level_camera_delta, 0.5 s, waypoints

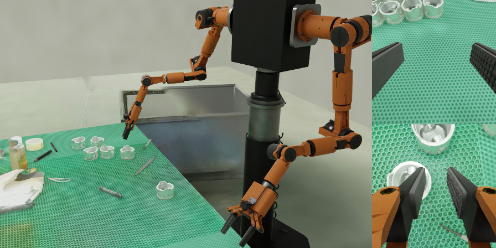R -337 803 2011, -39 91 -11, -30 -1 96, 26. L 139 739 999, -59 67 -45, -60 1 80, 72. Base. Camera 913, 0 34 94, 100 0 0

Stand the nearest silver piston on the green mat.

R504558491500500500502 L500500500500500500500 B500500500
